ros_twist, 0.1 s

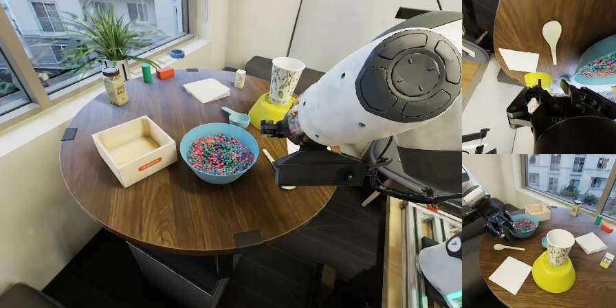R 496 70 96, 33 -62 -71, 85 53 -7, 55. Camera 423 491 396, 32 -66 -68, -86 -51 9

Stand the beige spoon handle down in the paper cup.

twist: {linear: {x: -0.107, y: 0.163, z: -0.045}, angular: {x: 0.40, y: 0.22, z: 0.55}}
gripper: {position: 0.055}
